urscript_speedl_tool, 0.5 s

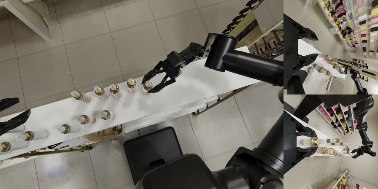R 24 695 162, -73 50 -46, -53 0 85, 41. L -441 590 65, 51 61 60, 76 0 -65, 60. Camera 794, 0 98 18, 100 0 0

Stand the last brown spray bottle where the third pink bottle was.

speedl(in_tool([0.033, -0.001, -0.018, 0.00, 0.00, 0.00]), a=5) # right
rq_move(255) # right
speedl(in_tool([0.000, 0.000, 0.000, 0.00, 0.00, 0.00]), a=5) # left
rq_move(103) # left
